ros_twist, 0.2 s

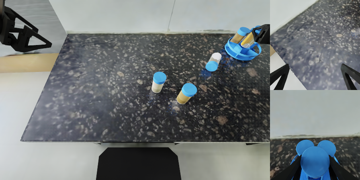R 717 -537 124, 92 -6 -38, -6 -100 0, 47. L 560 329 211, 46 -48 -75, -71 -70 1, 99. Base. Camera 219 25 458, 50 0 -87, 0 -100 0

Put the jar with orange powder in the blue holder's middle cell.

right_twist: {linear: {x: -0.012, y: 0.009, z: -0.011}, angular: {x: 0.01, y: 0.01, z: -0.01}}
right_gripper: {position: 0.003}
left_twist: {linear: {x: 0.000, y: 0.000, z: 0.000}, angular: {x: 0.00, y: 0.00, z: 0.00}}
left_gripper: {position: 0.099}
cmd_vel: {linear: {x: 0.000, y: 0.000}, angular: {z: 0.00}}
